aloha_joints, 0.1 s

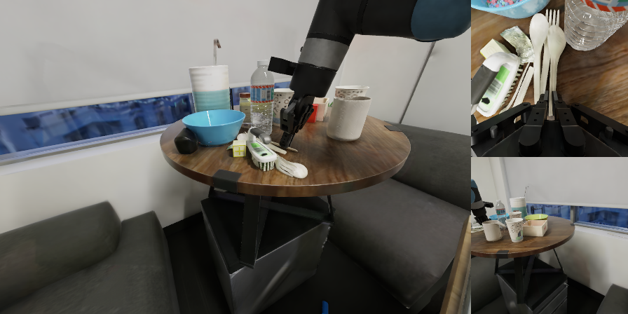R joints -181 -72 127 -157 -80 -11, 503 170 26, 20 17 -97, 20 -97 -13, 5. Camera 276 481 178, 73 -50 -47, -59 -81 -5
[-3.154, -1.248, 2.222, -2.741, -1.399, -0.184, 0.06]

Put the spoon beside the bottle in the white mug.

[-3.155, -1.257, 2.226, -2.738, -1.397, -0.185, 0.00]
